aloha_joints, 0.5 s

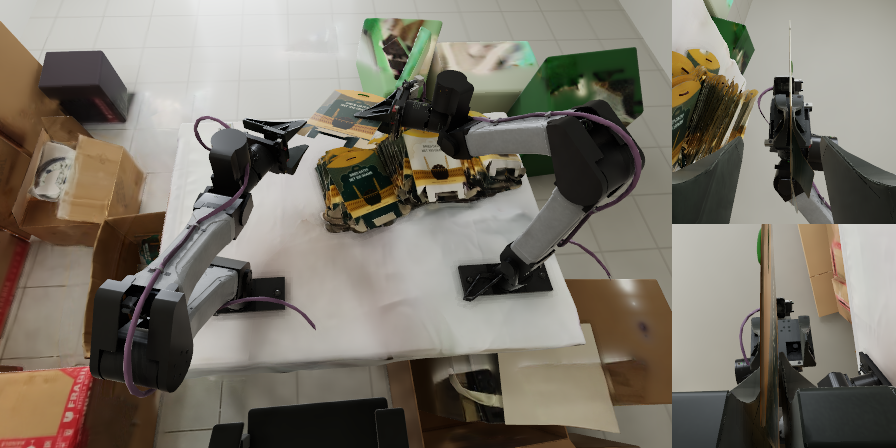R joints 27 100 50 40 -39 96, 338 17 201, 39 91 -14, -26 -4 -96, 4. L joints -14 52 20 19 16 -95, 288 152 202, 84 -50 -21, 26 2 97, 58. Camera -176 132 776, 41 -7 -91, -8 -100 4
[-0.250, 0.900, 0.342, 0.336, 0.279, -1.656, 0.67, 0.478, 1.747, 0.870, 0.694, -0.680, 1.680, 0.04]

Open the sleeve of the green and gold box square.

[-0.250, 0.900, 0.346, 0.336, 0.279, -1.656, 0.17, 0.478, 1.747, 0.870, 0.694, -0.680, 1.680, 0.00]
